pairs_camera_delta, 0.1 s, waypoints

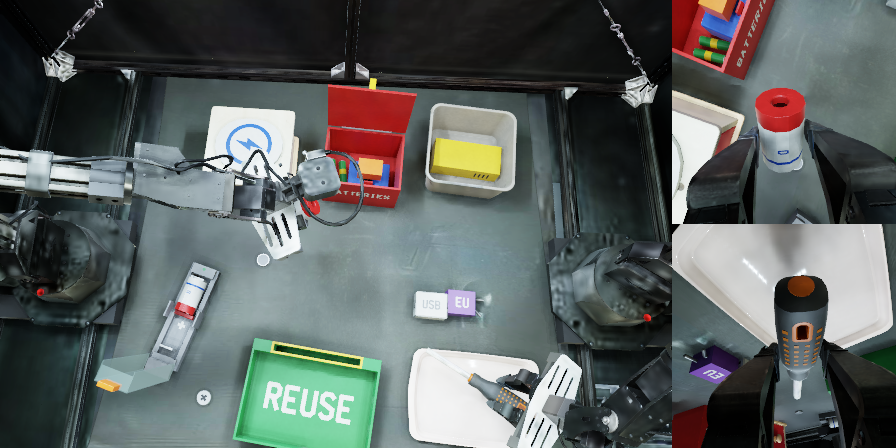R 256 268 806, -36 14 92, -56 76 -33, 29. L -60 -19 806, 36 9 93, 34 92 -22, 32. Camera 923, 1 -30 -95

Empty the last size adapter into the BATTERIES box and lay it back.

R: position x=+10 y=+23 z=+24 rotation rx=+3.1 ry=+0.0 rz=-3.5 grip=-14 | L: position x=-40 y=+31 z=+0 rotation rx=-2.8 ry=-5.7 rz=-7.7 grip=-12
